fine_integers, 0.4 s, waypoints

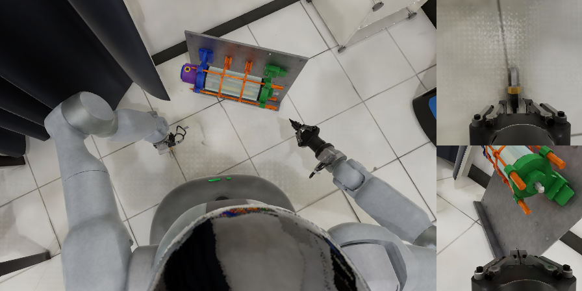R 397 -269 238, 77 43 -48, 64 -60 48, 0. L 371 232 15, 0 0 -100, -30 96 0, 26. Camera 123 19 1268, 18 -1 -98, -6 -100 0
39702,-26859,23803,22869,13821,15849,0,37063,23152,1535,4703,-31023,-46,2584

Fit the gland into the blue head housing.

39690,-26793,23801,22883,13808,15825,0,36852,22963,2535,4637,-31030,-40,0
